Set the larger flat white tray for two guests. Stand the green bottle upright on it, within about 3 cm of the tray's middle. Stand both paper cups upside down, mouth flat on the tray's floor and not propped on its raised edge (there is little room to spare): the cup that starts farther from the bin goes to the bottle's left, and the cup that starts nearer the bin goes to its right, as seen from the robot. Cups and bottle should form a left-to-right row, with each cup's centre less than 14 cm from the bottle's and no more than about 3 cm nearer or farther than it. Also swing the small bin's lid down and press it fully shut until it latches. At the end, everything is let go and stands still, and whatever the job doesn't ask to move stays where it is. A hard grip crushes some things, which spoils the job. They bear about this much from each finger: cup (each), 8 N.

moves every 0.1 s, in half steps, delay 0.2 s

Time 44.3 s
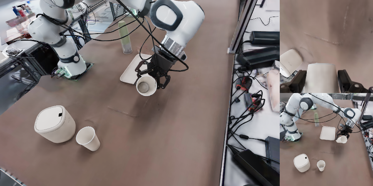C548 R488621363439575473578552466057e429533430

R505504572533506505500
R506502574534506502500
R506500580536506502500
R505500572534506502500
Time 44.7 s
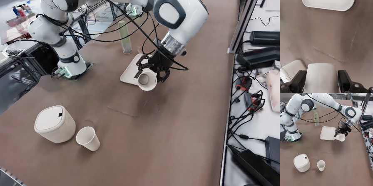C548 R488621375436576488576560474057e430536429

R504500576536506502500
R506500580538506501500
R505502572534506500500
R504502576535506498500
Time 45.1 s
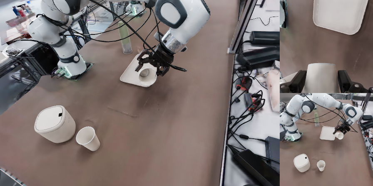C548 R489621388436576504575564484057e431538428

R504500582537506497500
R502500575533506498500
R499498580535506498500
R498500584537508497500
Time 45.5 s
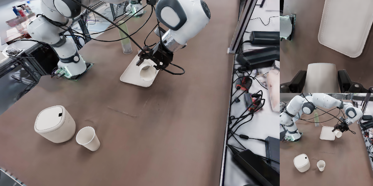C548 R490621400437575520576565494057e431539427

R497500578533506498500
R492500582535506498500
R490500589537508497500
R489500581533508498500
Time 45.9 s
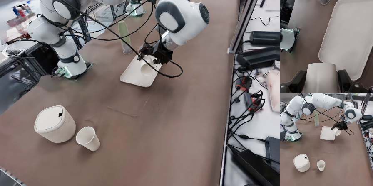C548 R492620412440572535578563504057e430539425

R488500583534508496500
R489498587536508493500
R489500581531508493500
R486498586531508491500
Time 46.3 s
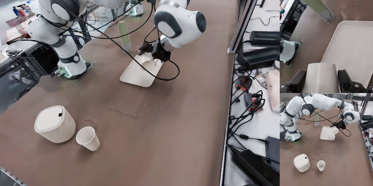C548 R493620425443565551579559513057e429539423

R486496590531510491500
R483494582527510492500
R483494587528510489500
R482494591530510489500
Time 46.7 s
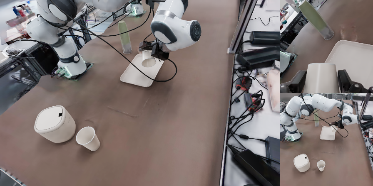C548 R494620438449557564583552521057e427537421

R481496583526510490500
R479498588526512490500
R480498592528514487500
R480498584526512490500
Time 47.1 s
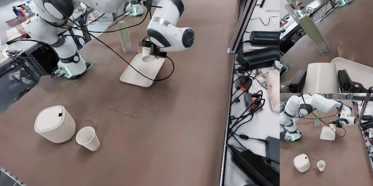C548 R495619450455548575587542525057e424535420

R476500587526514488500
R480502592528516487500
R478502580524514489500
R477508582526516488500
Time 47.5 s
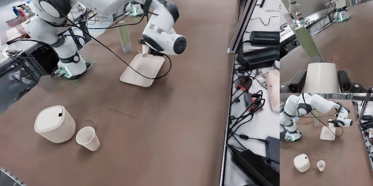C548 R496619463463537585591531526057e422532419

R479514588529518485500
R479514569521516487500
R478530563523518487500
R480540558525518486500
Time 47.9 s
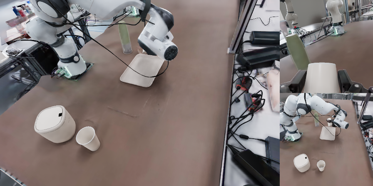C548 R496620475472525593595519523057e421531418

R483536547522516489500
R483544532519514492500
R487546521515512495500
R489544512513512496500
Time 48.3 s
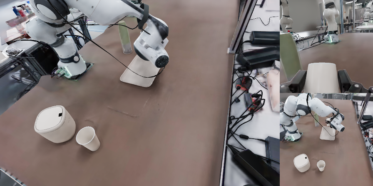C548 R495624482481516597598508518057e420533416

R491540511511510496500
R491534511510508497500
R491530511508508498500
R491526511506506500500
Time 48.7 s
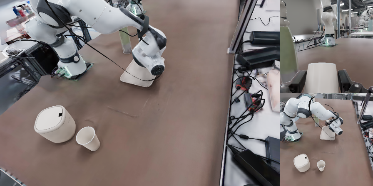C548 R495630483486510599599503514057e421537413

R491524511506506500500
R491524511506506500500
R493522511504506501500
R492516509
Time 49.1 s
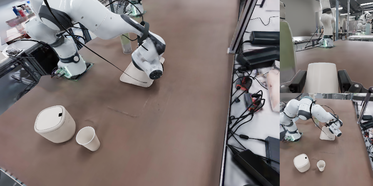C548 R495633483489507599599500511057e421541411

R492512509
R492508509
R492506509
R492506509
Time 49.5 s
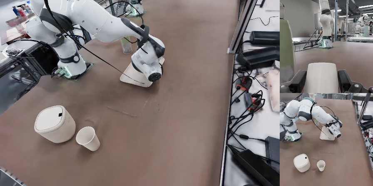C548 R495635483490505599599499510057e421542410

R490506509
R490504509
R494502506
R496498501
